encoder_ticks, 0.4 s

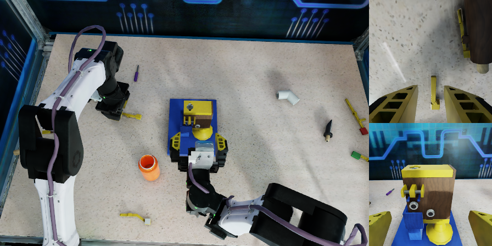R joints 64 119 44 77 63 -1, 321 5 132, 100 2 0, 2 -100 -1, 91. L joints -6 132 109 -68 4 -83, 440 245 36, -2 -5 -100, 97 -24 -1, 29. Camera 34 34 826, 43 1 -90, 4 -100 1
2773,3401,2546,2926,2759,2033,91,1977,3545,3287,1280,2092,1105,29

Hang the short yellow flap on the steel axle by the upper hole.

2773,3401,2546,2926,2759,2033,91,1974,3551,3266,1314,2094,1101,28
